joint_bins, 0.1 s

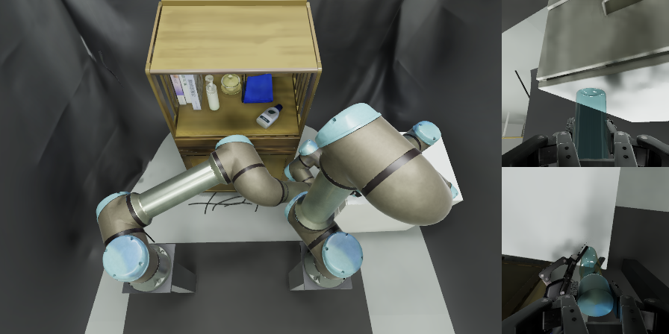R joints 32 -87 133 -127 -85 -154, 318 -519 177, -2 17 -98, -99 -11 0, 39. L joints 25 -9 56 -188 -139 32, 316 -524 47, -45 -78 -43, 87 -50 -1, 38. Camera -138 -41 1168, 46 -1 -89, -2 -100 0

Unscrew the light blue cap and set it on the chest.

128 128 128 128 128 128 1 128 128 128 128 128 128 23
